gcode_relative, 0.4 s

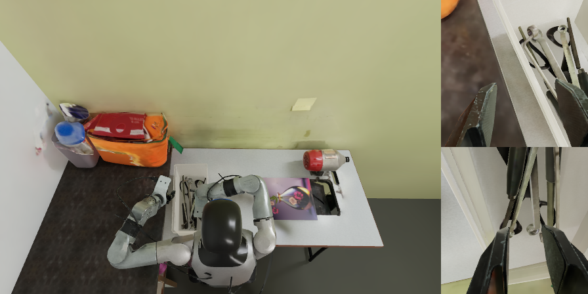R 234 104 141, 23 21 -95, 2 97 22, 25. L 252 235 174, 67 -18 -72, -32 -95 -6, 47. Camera -152 21 1124, 56 -1 -83, 0 -100 1

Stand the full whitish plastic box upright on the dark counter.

T1 G91 G1 X-7.3 Y-19.1 Z4.0 A3.2 B-1.8 C0.6 S27.2
T2 G91 G1 X8.8 Y-3.6 Z-8.1 A1.0 B0.3 C0.6 S45.2
